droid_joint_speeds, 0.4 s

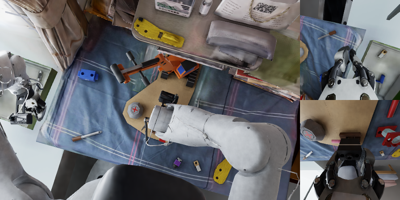R joints 26 -95 -54 -100 108 35 0, 298 -19 101, 0 1 -100, -5 -100 -1, 68. L joints -19 -46 90 -71 111 18 64, 214 452 106, -52 -34 -79, -30 93 -21, 0. Camera 218 8 1192, 16 4 -99, 27 -96 0

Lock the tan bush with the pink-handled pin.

[0.00, 0.00, 0.00, 0.00, 0.00, 0.00, 0.00, 0.78, -0.20, 0.04, 0.18, -0.10, 0.56, 0.18, -0.30, 1.00]
